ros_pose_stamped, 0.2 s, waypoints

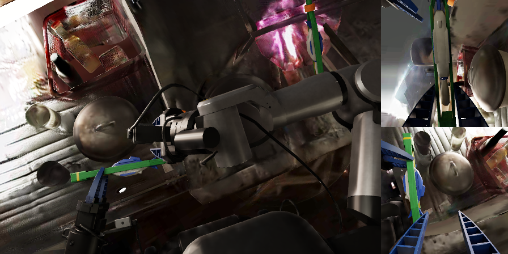R 344 46 193, 25 48 -84, 94 -31 11, 52. L 314 211 123, 86 -50 2, -2 -7 -100, 28. Camera 183 9 1001, 19 -7 -98, -32 -95 0
right_pose: {position: {x: 0.3443, y: 0.0465, z: 0.1928}, orientation: {x: -0.767, y: -0.575, z: -0.257, w: 0.122}}
right_gripper: {position: 0.0521}
left_pose: {position: {x: 0.3141, y: 0.2113, z: 0.1226}, orientation: {x: -0.371, y: 0.595, z: -0.630, w: 0.333}}
left_gripper: {position: 0.0279}

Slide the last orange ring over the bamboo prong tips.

right_pose: {position: {x: 0.3756, y: -0.0485, z: 0.1628}, orientation: {x: -0.754, y: -0.511, z: -0.378, w: 0.165}}
right_gripper: {position: 0.0471}
left_pose: {position: {x: 0.3647, y: 0.2048, z: 0.1326}, orientation: {x: -0.422, y: 0.531, z: -0.718, w: 0.154}}
left_gripper: {position: 0.0000}
